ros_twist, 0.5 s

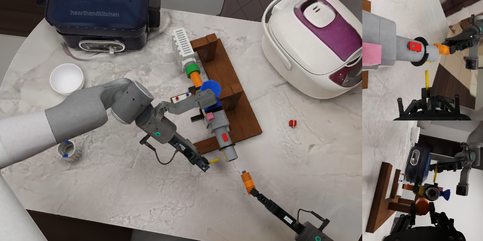R 261 -158 157, 53 84 -11, -13 21 97, 24. L 318 -9 187, -27 -72 -64, -62 -38 69, 5. Camera 178 29 949, 30 5 -95, 16 -99 0

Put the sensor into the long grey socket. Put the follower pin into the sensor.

right_twist: {linear: {x: 0.023, y: 0.057, z: 0.036}, angular: {x: 0.36, y: 0.22, z: -0.02}}
right_gripper: {position: 0.000}
left_twist: {linear: {x: 0.000, y: 0.000, z: -0.001}, angular: {x: 0.00, y: 0.00, z: 0.00}}
left_gripper: {position: 0.000}
